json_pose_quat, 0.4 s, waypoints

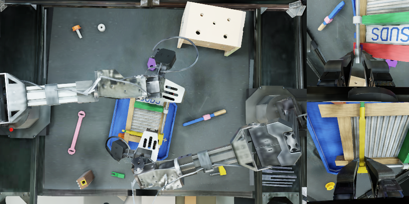R -94 -14 83, 35 -10 -93, 91 -17 37, 10. L 64 -64 150, 6 -40 -92, 29 89 -36, 13. Camera -4 -1 859, 5 -2 -100, 1 -100 2
{"right": {"position": [-0.094, -0.014, 0.083], "rotation": [0.155, 0.759, 0.624, 0.106], "gripper": 0.010}, "left": {"position": [0.064, -0.064, 0.150], "rotation": [0.057, 0.137, 0.969, -0.196], "gripper": 0.013}}

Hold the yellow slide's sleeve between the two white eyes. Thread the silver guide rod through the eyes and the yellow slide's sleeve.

{"right": {"position": [-0.092, -0.014, 0.083], "rotation": [0.158, 0.759, 0.622, 0.112], "gripper": 0.000}, "left": {"position": [0.031, -0.061, 0.136], "rotation": [0.043, 0.153, 0.970, -0.185], "gripper": 0.000}}
